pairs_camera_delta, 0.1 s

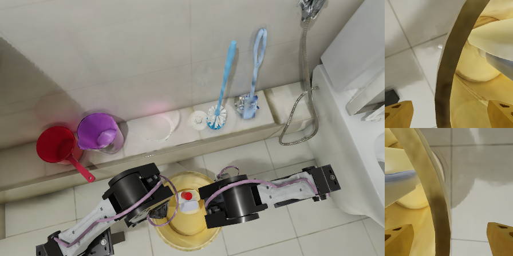R 123 281 1026, -11 23 97, 96 -21 16, 66. L -146 298 1015, 13 19 97, 99 5 -14, 66. Camera 1078, 0 -31 -95

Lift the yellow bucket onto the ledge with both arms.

R: position x=-9 y=+0 z=+10 rotation rx=+0.6 ry=-1.8 rz=+0.4 | L: position x=+0 y=+3 z=+12 rotation rx=-0.5 ry=-0.4 rz=+0.1 grip=+1
